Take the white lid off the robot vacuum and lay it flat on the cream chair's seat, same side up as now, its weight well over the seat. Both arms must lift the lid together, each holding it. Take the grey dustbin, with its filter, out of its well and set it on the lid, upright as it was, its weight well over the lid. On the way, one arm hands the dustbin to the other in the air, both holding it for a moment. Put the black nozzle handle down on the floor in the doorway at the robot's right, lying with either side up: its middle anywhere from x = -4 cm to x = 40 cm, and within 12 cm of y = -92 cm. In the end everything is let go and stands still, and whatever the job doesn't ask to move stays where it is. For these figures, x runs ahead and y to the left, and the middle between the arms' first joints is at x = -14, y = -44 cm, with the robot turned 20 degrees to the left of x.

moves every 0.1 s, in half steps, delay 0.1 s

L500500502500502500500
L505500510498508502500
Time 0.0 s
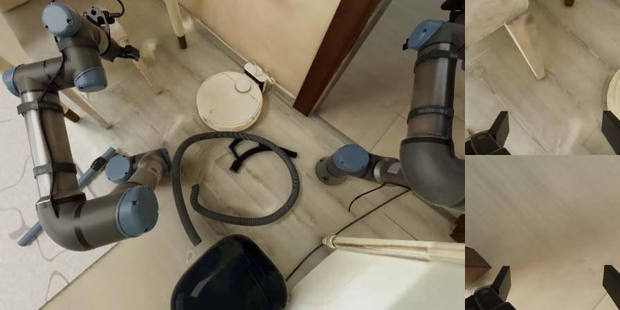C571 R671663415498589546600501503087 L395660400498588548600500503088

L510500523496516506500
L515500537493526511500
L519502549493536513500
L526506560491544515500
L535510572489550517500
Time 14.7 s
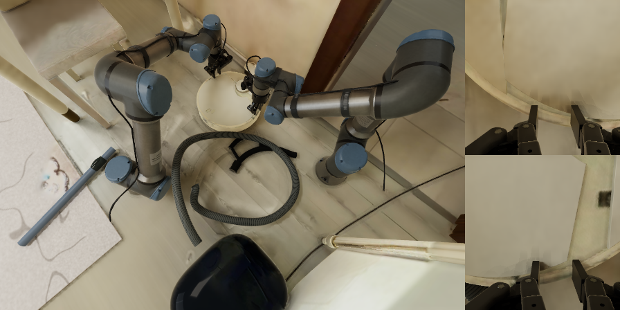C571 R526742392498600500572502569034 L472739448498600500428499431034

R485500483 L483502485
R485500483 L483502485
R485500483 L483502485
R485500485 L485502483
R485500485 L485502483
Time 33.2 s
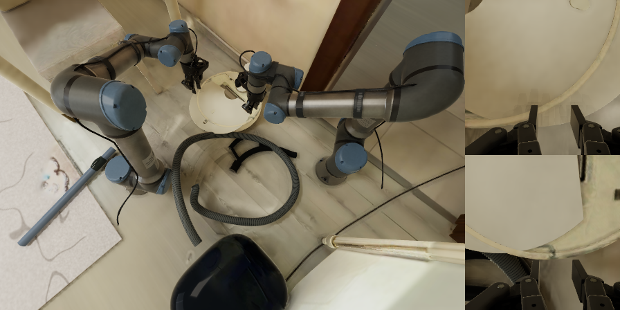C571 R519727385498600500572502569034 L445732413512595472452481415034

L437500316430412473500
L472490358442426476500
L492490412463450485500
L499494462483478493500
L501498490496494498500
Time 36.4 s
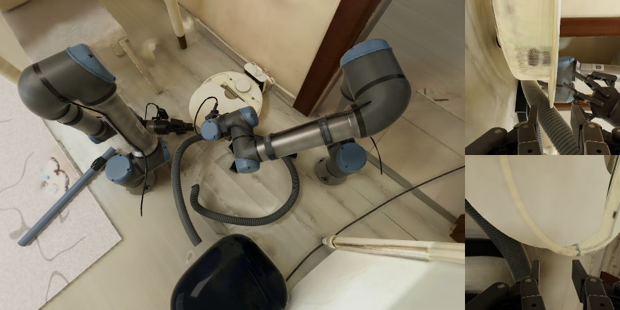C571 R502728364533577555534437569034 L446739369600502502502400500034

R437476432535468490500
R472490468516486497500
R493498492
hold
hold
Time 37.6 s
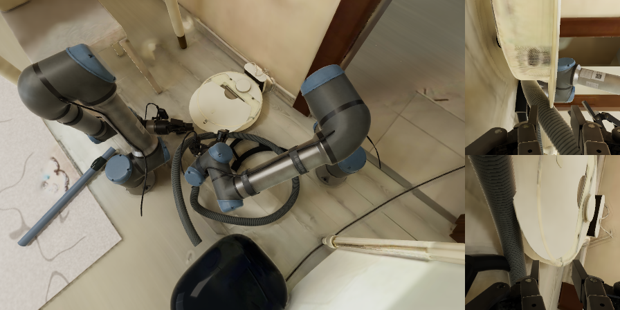C571 R488726354534550580517413547034 L446739369600502502502400500034

R455536511543510485500
R453540513545508483500
R453542511543504483500
R457544511539502485500
R463540509533498490500
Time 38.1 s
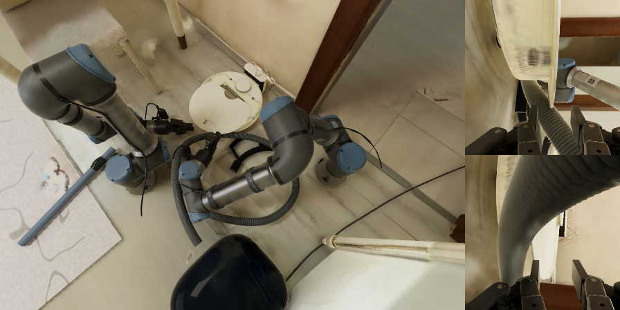C571 R478734356543516589507401515034 L446739369600502502502400500034

R472534508525498490500
R482522505516498493500
R492512503506498498500
R498504500
hold
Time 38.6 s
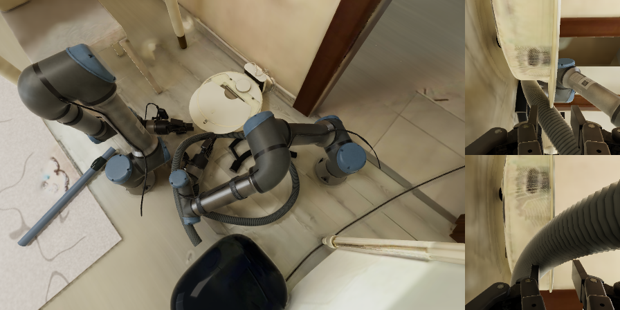C571 R473740357543501590502400500034 L446739369600502502502400500034

hold
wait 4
R501498508 L506498506
R501498516 L511498511
R502500522 L515498513
R501500520 L513500513
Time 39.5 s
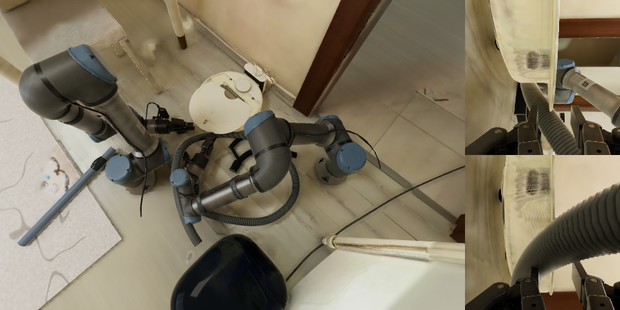C571 R473740359542501591502400500034 L447739370600502502502400500034

R503500518 L513500511
R503500516 L511500511
R503500516 L511498509
R501500514 L509498507
R501500512 L509498507
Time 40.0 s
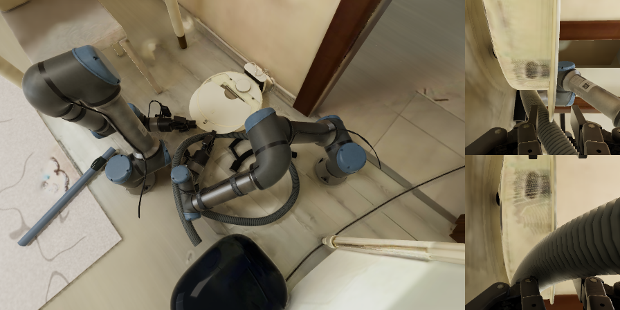C571 R473740362542501591502400500034 L450739373600502502502400500034

R501500510500502498500 L507500508
R501500510 L506500506
R501500510 L506500506
R503504508 L506500504
R503504508 L504500506
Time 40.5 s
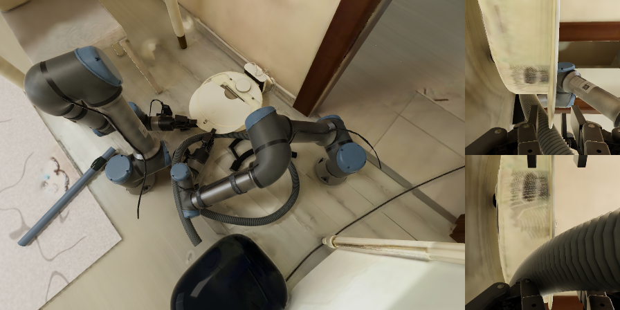C571 R473739364543501590502400500034 L451739374600502502502400500034

R503504508 L504500504
R501502508 L504500504500502500500
R501502508 L504500504
R501502508 L504500504
R503502508 L504500504
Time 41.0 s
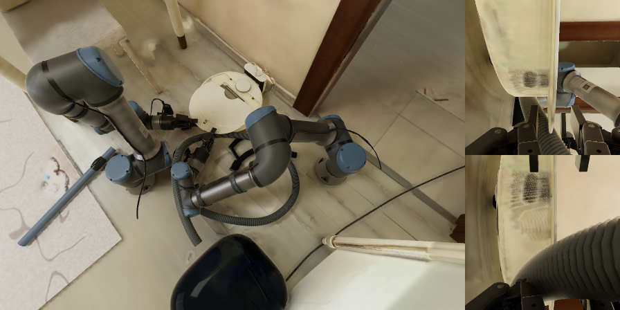C571 R474739365543501590501400500034 L452739375600502501502400500034

R503500508 L504500504
R502500506 L504500504
R500500506 L504500504
R500500506 L504500504
R501500508 L504500504
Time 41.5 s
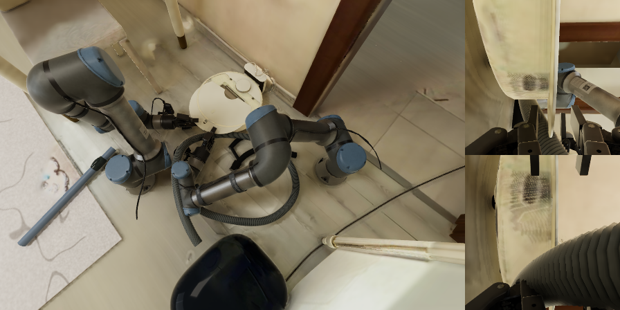C571 R474739366543501590501400500034 L453739376600502501502400500034

R500500506
hold
hold
hold
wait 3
R500500500500500500466 L500500500500500500466
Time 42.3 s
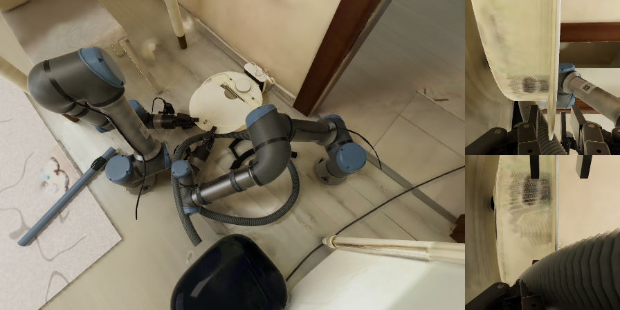C571 R474739367543501590501400500034 L453739376600502501502400500034

R500500500500500500466 L500500500500500500466
R500500500500500500468 L500500500500500500467
R500500500500500500484 L500500500500500500483
R500500500500500500495
R500500500500500500495
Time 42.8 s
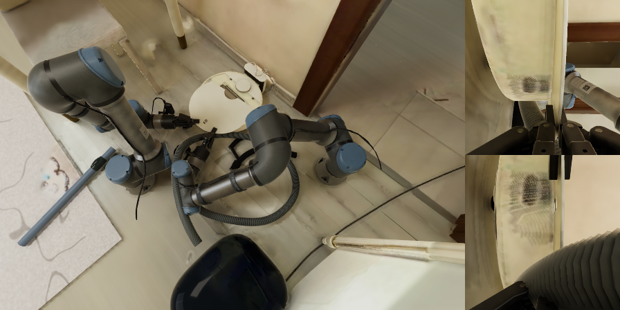C571 R474739367543501590501400500004 L453739376600502501502400500004

R500500500500500500495
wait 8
R500490500 L500490500
R500480500 L500480500
R500458500 L500456500
R500442500 L500442500
R497424518491492511496 L495420514493494511496
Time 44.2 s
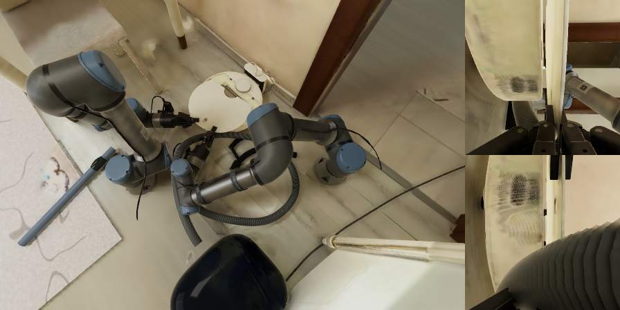C571 R474735367543501590501400500004 L454734376600502501502400500004

R494416536481486519496 L492410529481486519496
R486410559476478526496 L481400547476478526496
R481410569476478524495 L476400554476476524496
R471406574479478521496 L466396560479478521496
R467402574481480519495 L462392559481478519496
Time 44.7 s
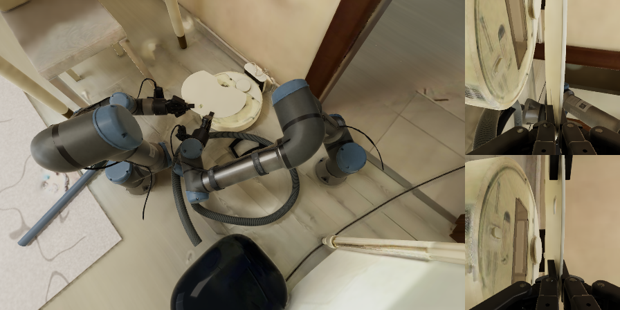C571 R471715378529520593515403516004 L450713385598518512516403516004

R461398571487480517496 L458390557485480517496
R461396569489478515495 L458388555489480515496
R457394567491480513496 L456388553491480513496
R454394565493480511495 L453386549493480513496
R450394562495480510495 L449388548495480510496
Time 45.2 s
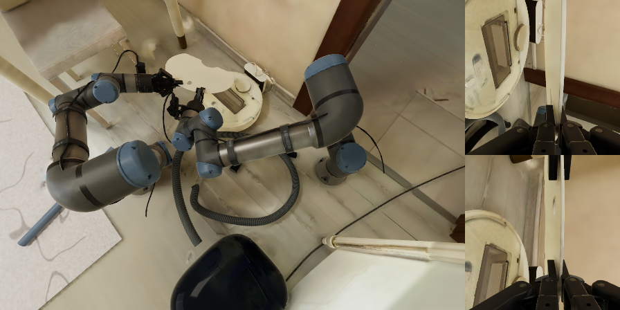C571 R462692394511533594524407529004 L441687398592531525523407530004

R450394560497478508495 L449388546497480510496
R448396558499478508495 L447390542497478508496
R448396556498478506495 L447392540499478508496
R446400554500478506495 L444396538500478506496
R444400554500476504495 L444398536502476506496
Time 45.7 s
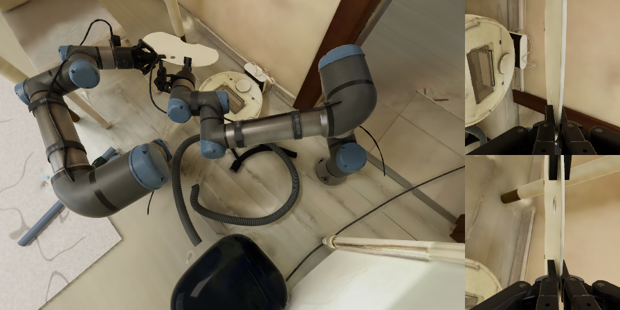C571 R450668408492535593525410536004 L429662408584538539524410536004

R438404554504474504495 L440400534504474504496
R436404555504474502495 L438400532504472504496
R430408555508470501495 L436402530506470502496
R426408555508468501495 L432404531508468503496
R422418556512464501495 L432414527512466501496
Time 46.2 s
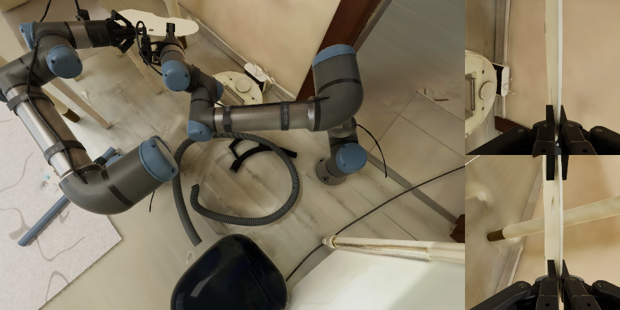C571 R436645420471531591519409537004 L415639415572539557519409538004

R420424554512464501495 L430422525514464501496
R438452538512472499495 L449450516510470501496
R458474527508480499495 L467472510506480502496
R473490516506486500495 L480488505504486500496
R471490516504486500495 L478488506506486500496
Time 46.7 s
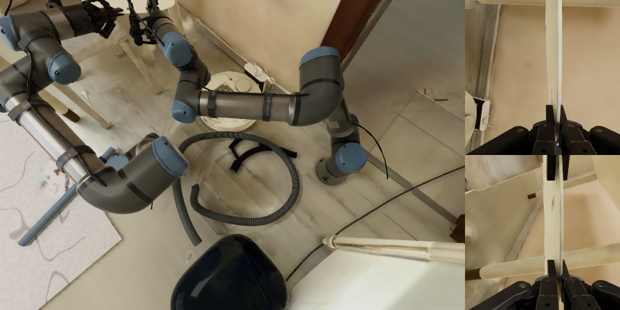C571 R422632429451524584512406533004 L403626420557535575512407534004

R473490516506488500495 L478488506506486500496
R475492514504490500495 L482490505506490500496
R475494514506488500495 L482492503506488500496
R473496514506486500495 L480494503506486500496
R469498516508484499495 L478496504506484502496
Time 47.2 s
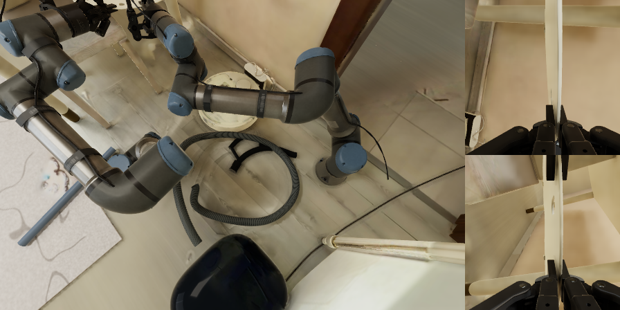C571 R416629433443521580509405530004 L398623421549530582508405530004

R469498516506484500495 L478498506506484502496
R469498516506484500495 L478498506506484500496
R469502514506484500495 L480502503508484499496
R469506514508484499495 L480506503508484499496
R469508514508484499495 L480510503508484501496
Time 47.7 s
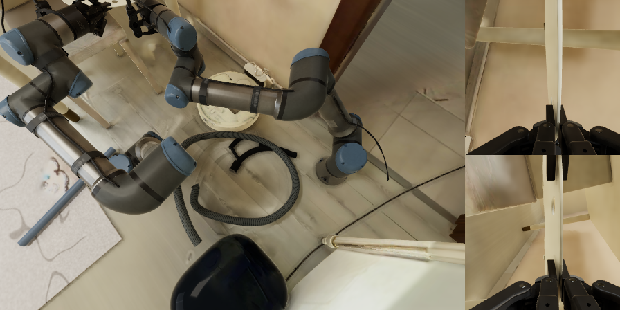C571 R410627436434516573505404526004 L394623422538526589505404526004

R467508514508482501495 L478508504508484499496
R475508510506488500495 L484506501506488500496
R477510510506488500495 L486510501506486500496
R477514510508488499495 L486514503506486502496
R471520512508482501495 L482520503508482501496
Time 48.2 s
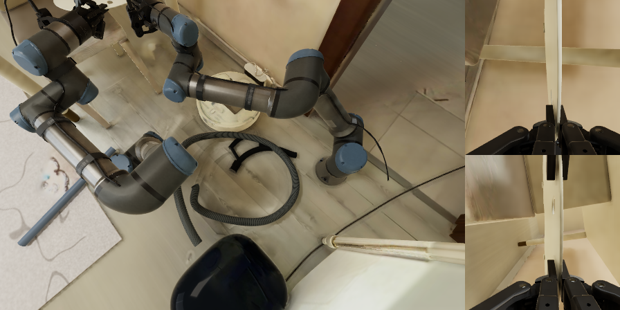C571 R404628439426512566502402521004 L390624422528521594503402521004

R471518512508482501495 L482520503508484499496
R475516510506486500495 L484518503506486500496
R475518510508488499495 L486520503506488500496
R477522510508488499495 L488524503506488502496
R473526510508484501495 L486528501508486499496
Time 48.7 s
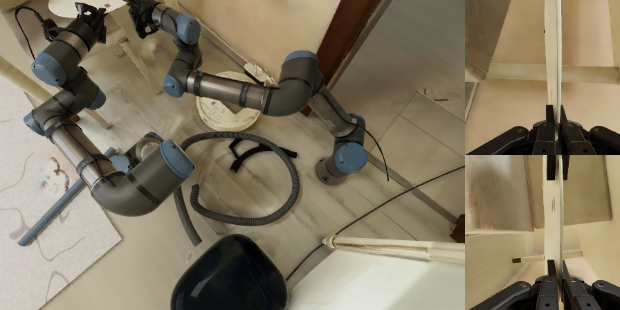C571 R399631441419508557501401515004 L386629423516515597501401515004

R474526508506484502495 L488526501508486499496
R474526508508486501495 L488526501508486499496
R478528507508488499495 L488528503506486502496
R478530507508488499495 L488530503506488502496
R478532506506488500495 L490532503506488502496
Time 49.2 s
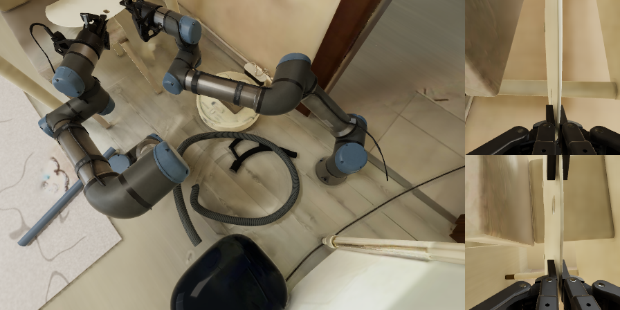C571 R394636443413504548500400509004 L383634423505509599500400509004

R478532506506488502495 L490532501506488500496
R480530505506488500495 L490532501506488500496
R480528503506488500495 L492530501506490500496
R486522503504492500495 L494522500504492500496
R488522503502494500495 L496520500502494500496
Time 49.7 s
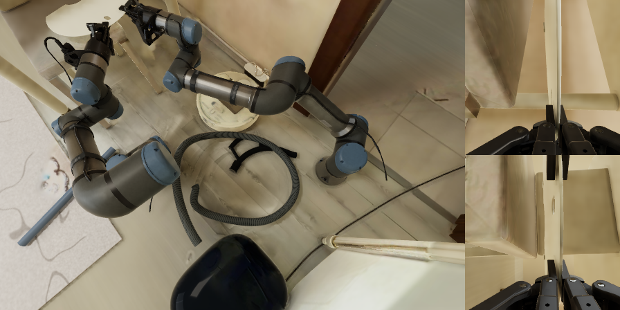C571 R389642444408502540500400504004 L381641424496504600500400504004

R490520501502496500495 L496518500502496500496
R490524503502494500495 L496522500502496502496
R492522501 L498520500502496500496
R492520501502494500495 L498518500502496500496
R492518501 L498516500502496500496
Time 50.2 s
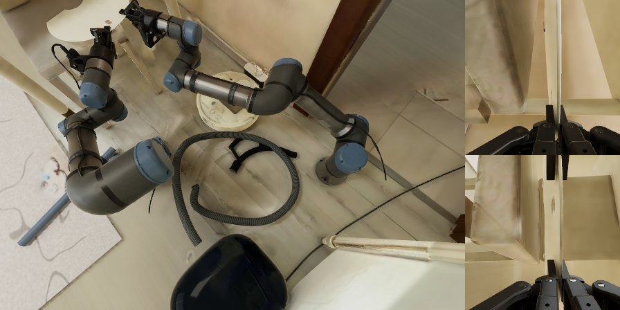C571 R388646445407501537500400503004 L380645424493503600500400503004

R492518501504496500495 L498516500
R494516500 L498514500502496500496
R494514500502496500495 L498512500
R494514500 L498510500
R494514500 L498512500500498500496
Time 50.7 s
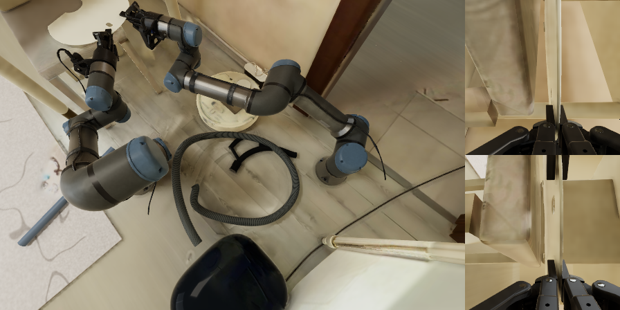C571 R387648445406500534500400501004 L380648424490501600500400501004

R496514500502498500495 L498510500
R496512498 L500510500
R498510498 L500508500
R498512498 L500508500
R498512498 L500508500
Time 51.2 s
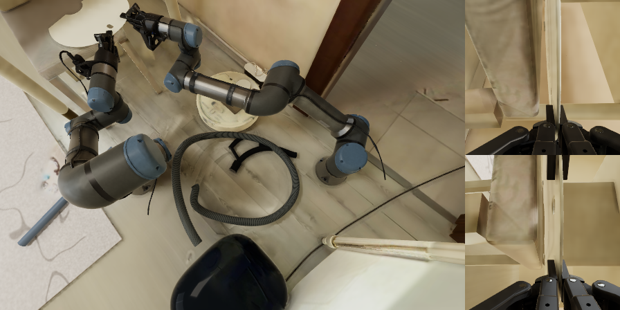C571 R386650445406500533500400500004 L379650424489501599500400501004

R498510498 L500508500
R498510498 L500506500
R498512498 L500508500
R498512498 L500508500
R498512500 L500508500
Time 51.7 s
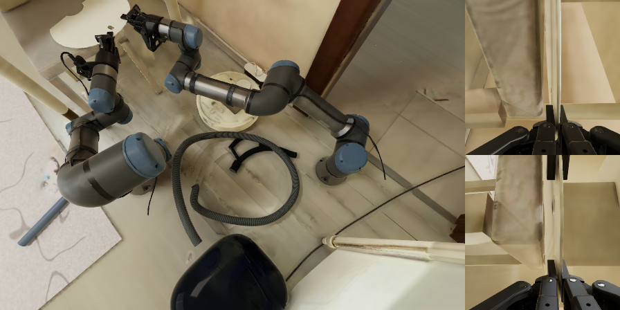C571 R386651445406500533500400500004 L379651424489501599500400501004

R498510500 L500508500
R498512498 L500508500
R498512498 L500508498
R498510498 L500506500
R498506500
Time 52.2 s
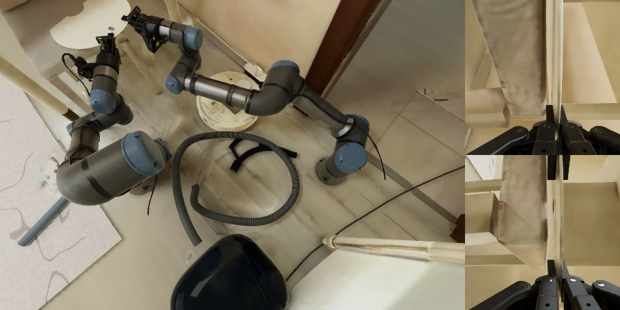C571 R386652445406500533500400500004 L379652424489501599500400501004

R498506500
R498504498
R498504498
R498504500
R498504500
R498504500
R498504498
R498504498500500500526 L500500500500500500526
R498504498500500500525 L500500500500500500526
R498504498500500500525 L500500500500500500525
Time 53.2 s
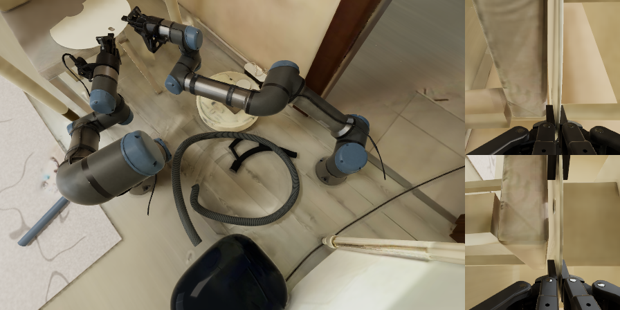C571 R386653445406500533500400500011 L379652424489501599500400501010

R498504498500500500513 L500500498500498500513
R498504500
hold
hold
hold
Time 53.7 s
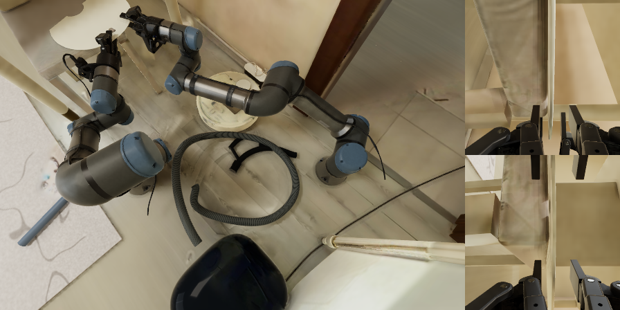C571 R386653445406499533501400500030 L379652424488501599500400501030

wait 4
R512500495 L508500493
R523500490 L517500485
R533496488 L525500478
R533488488 L527500478
R533490488 L527500478
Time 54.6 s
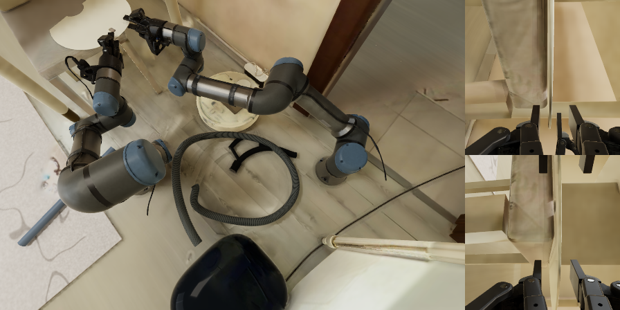C571 R390654444406500533500400500030 L382652421488501599500400501030

R533492490 L527500478
R535492490 L525500478
R532492492 L521500483
R533466490500500500540 L523476480500502500540
R535440490500500500540 L527450478500502500540
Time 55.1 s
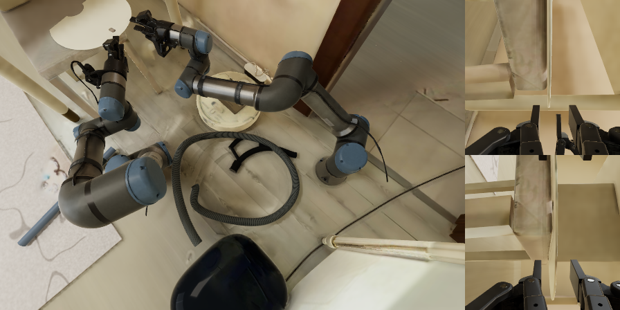C571 R396654441406500533500400500031 L388652416488501599500400501030

R547420477500516502540 L547424483502500500540
R554418466500532502540 L562422492502500500540
R559416456500544502530 L572422499500500500531
R559414456500544500517 L570424497500500500519
R538446471500526500500 L546452499500500500507
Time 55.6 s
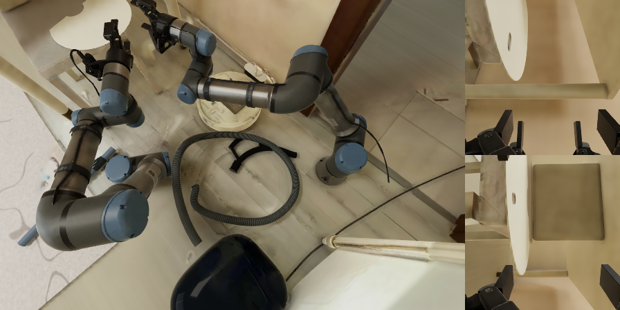C571 R407638435414500551500400500085 L399636414489501599500400501084

R517474487500510500500 L520480501
R502496500
R502496502
R502498502
R502496502
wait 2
R502504502502500498500
R502524502503498486500
R504556502508496467500
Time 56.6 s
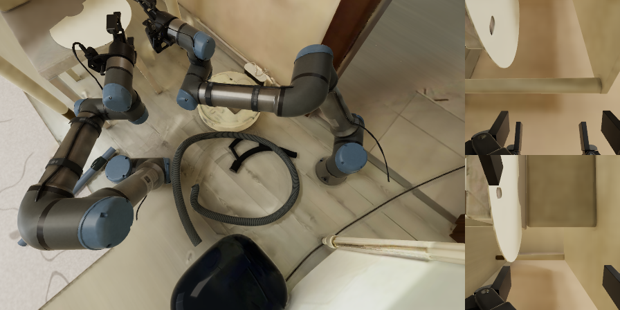C571 R410634432418501558499400500087 L404632414489501599500400501087

R510588501511492451500
R522614500516488437500
R536642498515482427500
R558664492516476417500
R581682482512470413500
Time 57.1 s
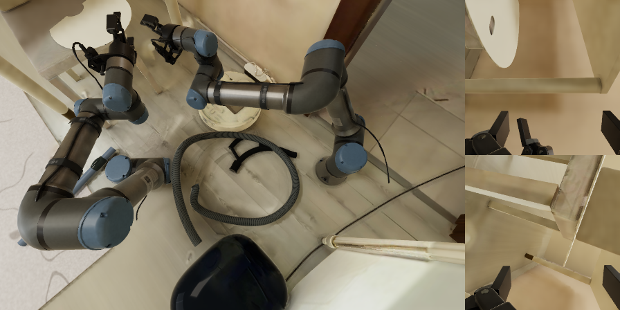C571 R414659432421533552455411488087 L404632414489501599500400501087

R608692472510464409500
R636696461504458410500
R659690451498454412500
R678678442492452418500
R690662433487452425500
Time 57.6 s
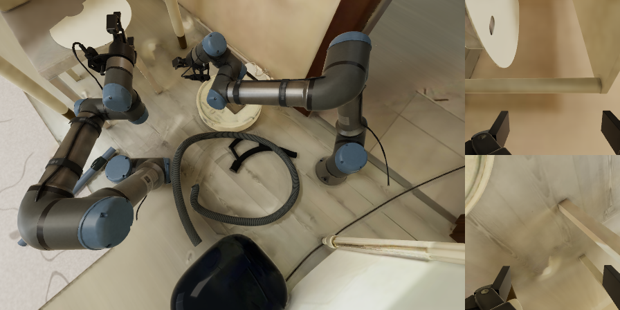C571 R443704424449580532416461463087 L404632414489501599500400501087

R693640427481454431500
R685616425478458439500
R670592430478462449500
R644566440479470461500
R611544452482478473500
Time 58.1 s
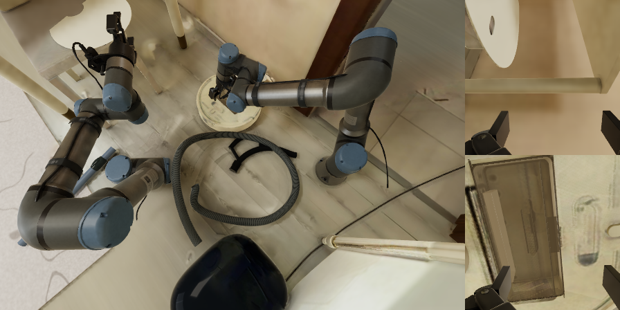C571 R484733408488599507423495437087 L404632414489501599500400501087

R570524469489488483500
R531510486496494494500
R508500497
hold
hold
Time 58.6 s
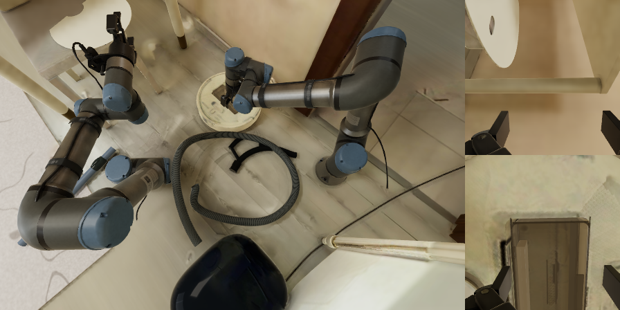C571 R496738403498600500428499431087 L404632414489501599500400501087

hold
R502498500500500500495
R502502500500500500495
R504504502
R504506502
R504506502
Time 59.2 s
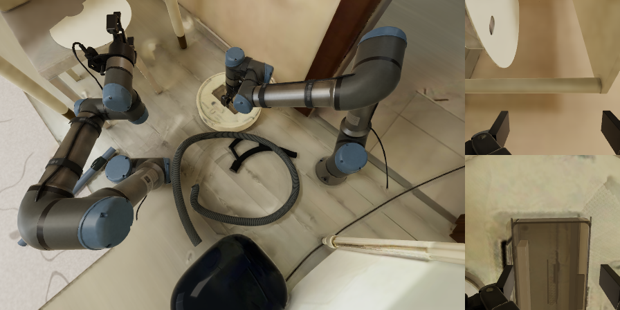C571 R496738403498600500428498431082 L404632414489501599500400501087

R504506500
R504506500
R504508500
R504506502498498500500
R504506502
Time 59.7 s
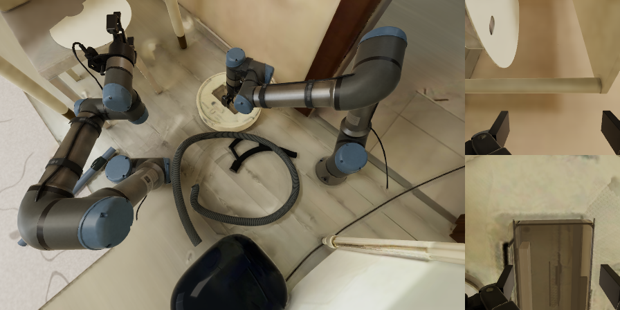C571 R497739403498600500428498431082 L404632414489501599500400501087

R502508502
R500508500
R500508500
R502508500
R502510500
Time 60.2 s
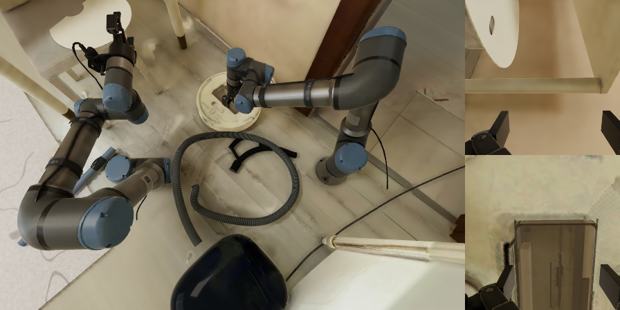C571 R497740404498600499428498430082 L404632414489501599500400501087

R502510500
R502508500
R502508500
R502508500
R502508498
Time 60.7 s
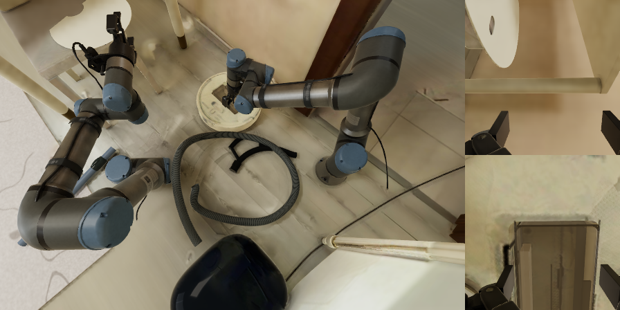C571 R497741404498600499428498430082 L404632414489501599500400501087

R502508498
R500510500
R500510500
R500510500
R502508498
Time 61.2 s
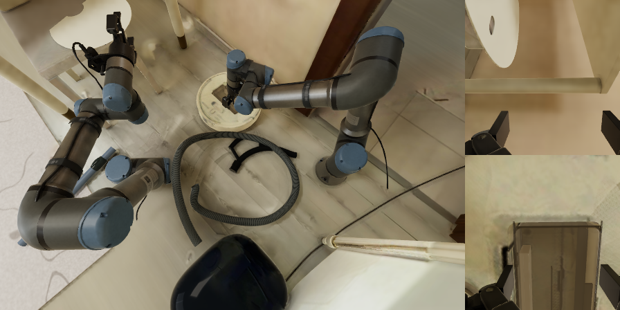C571 R497742404498600499428498430082 L404632414489501599500400501087

R502510498
R502510498
R500508500
R500508500
R500510500
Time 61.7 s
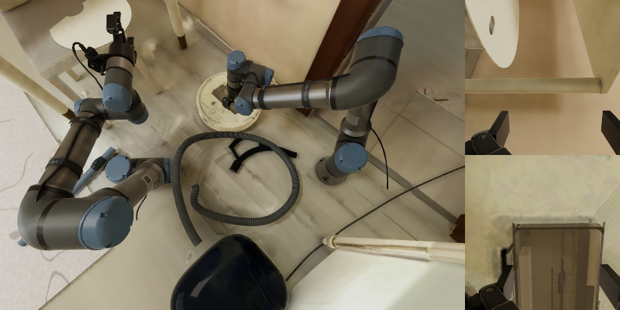C571 R497744404498600499428498430082 L404632414489501599500400501087

R500510500
R500500500
R500500500
R500498500
hold
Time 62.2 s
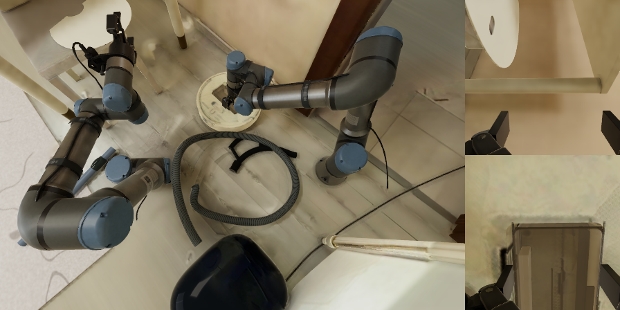C571 R497744404498600499428498430082 L404632414489501599500400501087

R500502500
R500506500
R500506500
R502506500
hold
hold
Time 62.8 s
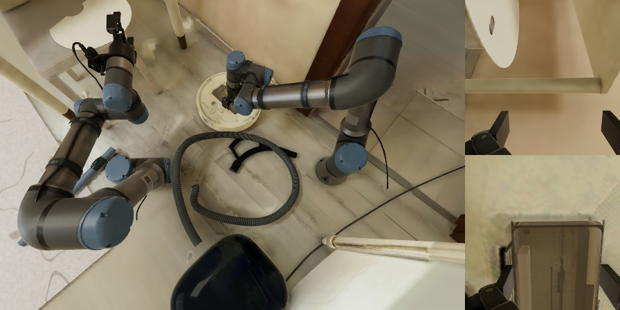C571 R497744404498600499428498430083 L404632414489501599500400501087

hold
R500502498
hold
R498502496
R498502496
R496502494
R496502494
R496504496
R498504498
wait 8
R502502500
R502500500
R502500500500500500491
R502500500500500500491
